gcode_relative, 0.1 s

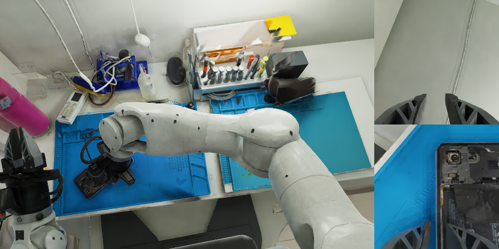R 286 178 18, -25 38 -89, 84 54 -1, 13. L 344 298 290, 89 -4 46, -17 -95 25, 17. Camera 99 -12 834, 36 -6 -93, -16 -99 0

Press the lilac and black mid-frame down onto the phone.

T1 G91 G1 X-0.2 Y-0.4 Z8.5 A0.0 B0.0 C0.0 S18.7
T2 G91 G1 X0.0 Y0.0 Z0.0 A0.0 B0.0 C0.0 S17.7
